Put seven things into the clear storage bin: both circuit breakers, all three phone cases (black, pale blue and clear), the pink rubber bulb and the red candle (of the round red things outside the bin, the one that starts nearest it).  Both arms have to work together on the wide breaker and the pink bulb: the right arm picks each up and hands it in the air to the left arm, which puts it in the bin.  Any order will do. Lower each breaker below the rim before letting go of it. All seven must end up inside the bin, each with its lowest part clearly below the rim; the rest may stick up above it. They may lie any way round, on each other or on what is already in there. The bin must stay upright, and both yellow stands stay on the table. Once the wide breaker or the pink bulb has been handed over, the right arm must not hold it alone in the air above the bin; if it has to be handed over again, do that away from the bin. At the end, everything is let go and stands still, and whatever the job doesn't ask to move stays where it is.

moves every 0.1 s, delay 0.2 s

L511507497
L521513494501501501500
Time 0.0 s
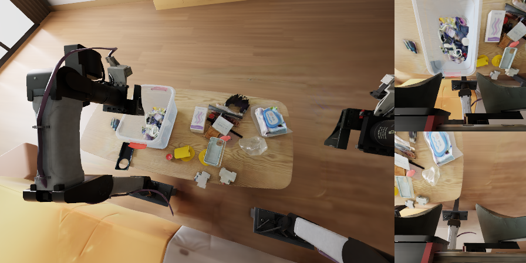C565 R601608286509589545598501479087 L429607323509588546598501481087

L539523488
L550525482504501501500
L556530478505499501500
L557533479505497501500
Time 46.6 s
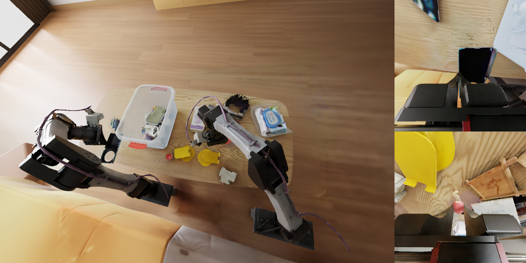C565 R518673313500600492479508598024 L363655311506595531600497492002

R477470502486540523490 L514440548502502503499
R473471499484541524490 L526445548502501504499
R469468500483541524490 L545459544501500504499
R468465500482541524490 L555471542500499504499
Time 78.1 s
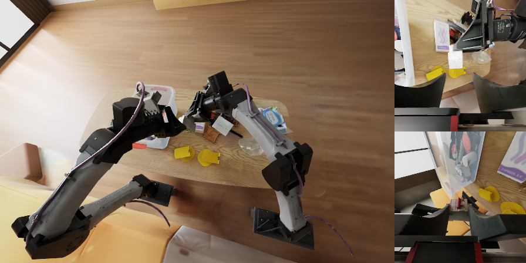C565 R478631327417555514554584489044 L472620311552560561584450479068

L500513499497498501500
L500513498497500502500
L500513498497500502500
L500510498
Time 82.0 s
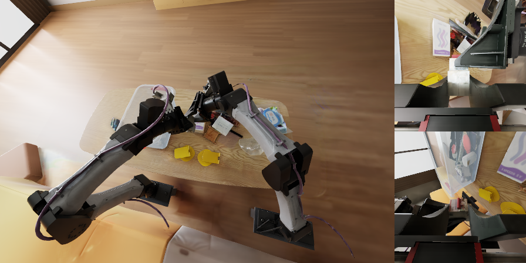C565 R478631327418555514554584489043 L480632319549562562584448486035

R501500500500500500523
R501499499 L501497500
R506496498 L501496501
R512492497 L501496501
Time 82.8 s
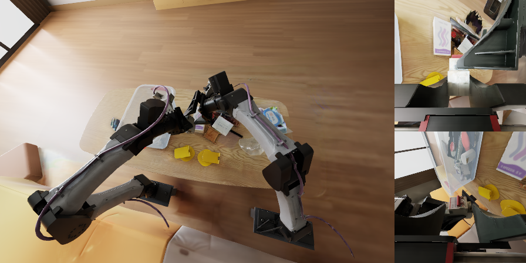C565 R481631326418556512554583486068 L479633319548563561585449487035

R549475479504500501500 L463476529500502508490
R546481477504499501500 L461460540502505509490
R536489479503498500500 L457458547504507510490
R529494482 L455465547504509511490
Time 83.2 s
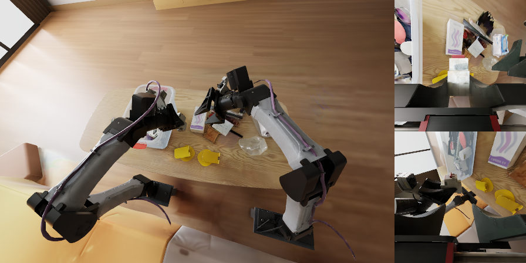C565 R495623323418555514553584486068 L467633325540571559589456493035

R518497488 L452482547503509512490
R511498491 L452494547502510513490
R507498493 L454511546501510513490
R507497494 L457522545500509514490
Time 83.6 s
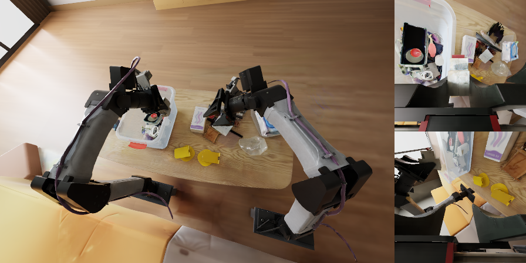C565 R502622319417555514553584487068 L450625340531576556594467493035

R507497494 L461534543499509514490
R507496494 L464540543499508514490
R506496496 L466545542500506516490
R504497498 L467548540500505517490
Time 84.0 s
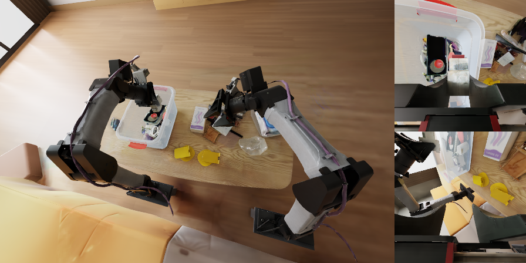C565 R503622318417555513553584488068 L435636353524583550597479487035

R502500499 L474547531499504515490
R501503500 L479546524499503513490
R500503500 L486537515499502509490
L491531508498501506490
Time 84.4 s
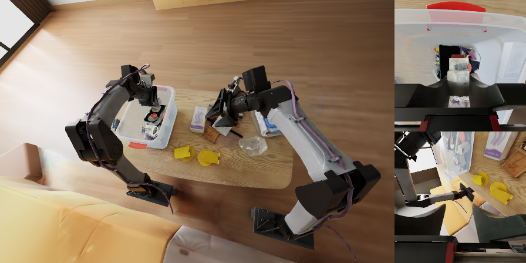C565 R504620317417554514553584489068 L427653364514587548598494482035

L495524503497500503490
L497519503
L498513501
L499510500
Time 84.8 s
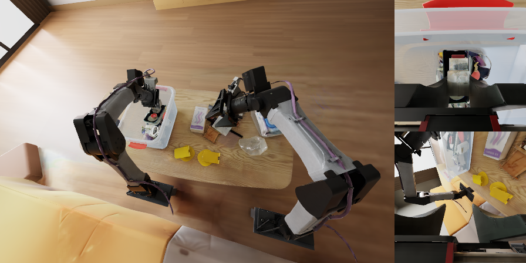C565 R504621317417554514553584489068 L424661367510588547598499481035

L499508500
L499508500
L499508500
L499508500
L499507500
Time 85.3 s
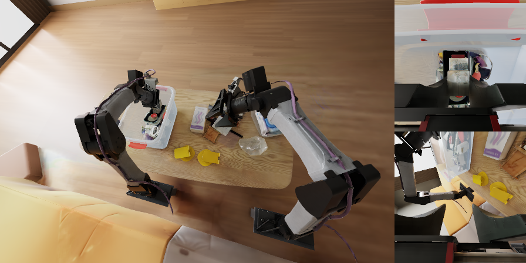C565 R504621317417554514553584489068 L424662367510588547598499481035

L499505500
L500504499
L500504500
L500504499
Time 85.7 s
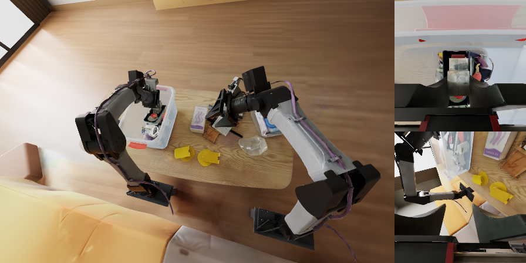C565 R504621317417554514553584489068 L424663368509588547598500481035

L500503499
L500503499
L500503499
L500503499
L500503499
L500503499
L500503499
L500502499
L500502499
L500502499
L500502499
L500502499
L500502499
L500502499500500500515
L500501499500500500515
L500501499500500500513
L500494501
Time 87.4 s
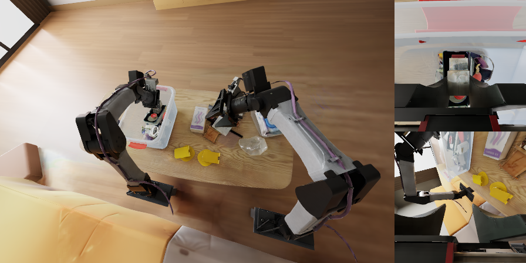C565 R504621317417554514553584489068 L424664368509588546598500481042

L500482501
L499475500
L499458497503500500500
L499440498504500500500
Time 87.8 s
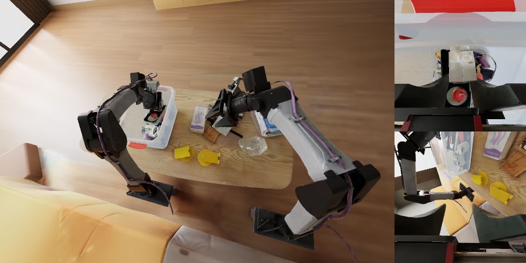C565 R504621317417554514553584489068 L424667366509589544598499481049

L499419500507500500520
L499403503511500500520
L499402503513500500530
L499410501513500500519
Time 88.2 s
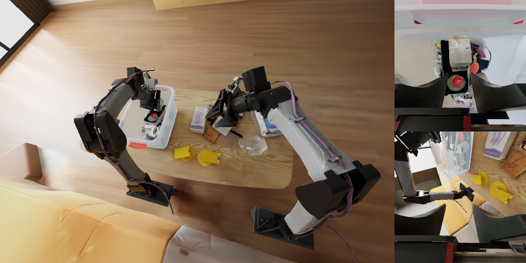C565 R504621317417554514553584489068 L424656362509593536598497481063

L499430499510500500511
L499446499508500500500
L498463500507500500500
L499476502506500500500
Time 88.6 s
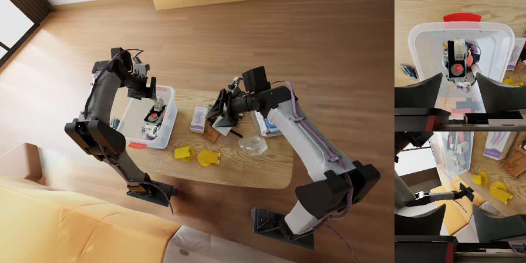C565 R504621317417554514553584489068 L424636362509591541598499481086

L499484500504500500500
L499485500504500500500
L499485500504500500500
L498485500504500500500
L499486500504500500500
L499488500503500500500
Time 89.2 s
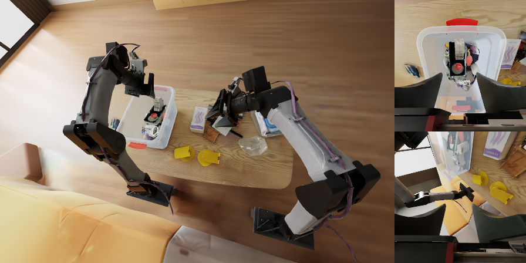C565 R504621317417554514553584489068 L424630362509589544598499481086

L499491499
L499492499
L500495498
L501496499
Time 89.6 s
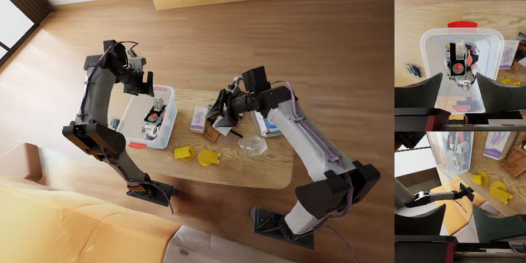C565 R504621317417554514553584489068 L424628363509589546598500481086

L501497499
hold
hold
hold
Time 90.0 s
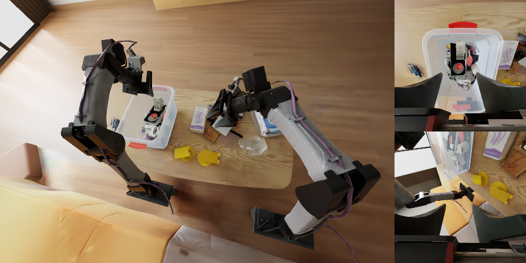C565 R504621317417554514553584489068 L424627362509588547598500481086

hold
hold
hold
hold
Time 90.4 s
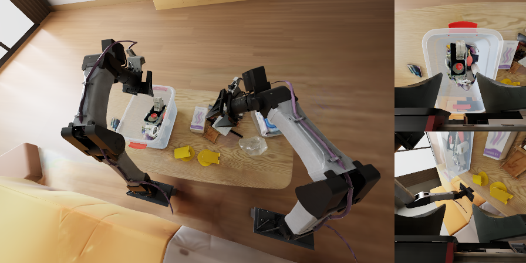C565 R504621317417554514553584489068 L424627362509588547598500481086

hold
hold
hold
hold
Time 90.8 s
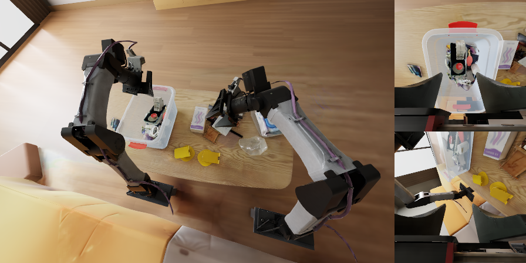C565 R504621317417554514553584489068 L424627362509588547598500481086

hold
hold
hold
hold
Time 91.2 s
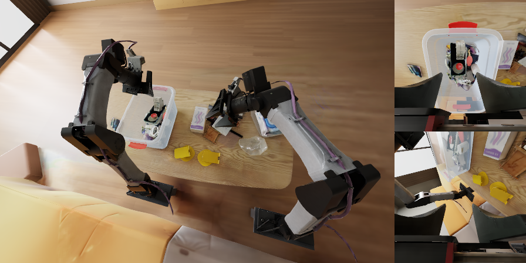C565 R504621317417554514553584489068 L424627362509588547598500481086

done
